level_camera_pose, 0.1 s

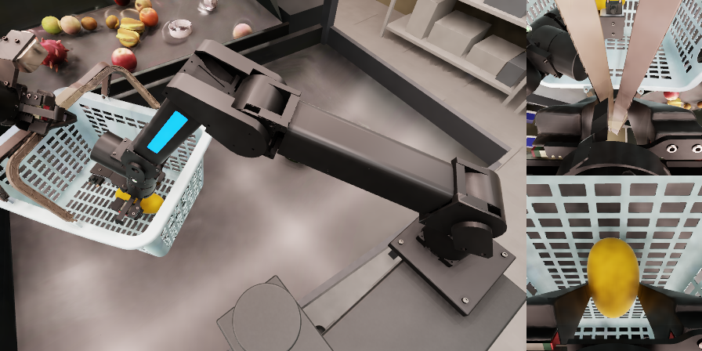R -300 597 341, -43 89 14, -31 0 -95, 54. L -338 336 352, 20 79 58, -95 2 31, 27. Camera 704, 0 82 57, 100 0 0
R425649335457589514469500405054 L415584338520579558405502531027

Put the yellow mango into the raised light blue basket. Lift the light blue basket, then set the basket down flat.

R426650335458590513469500405020 L416583339521578559405502531000
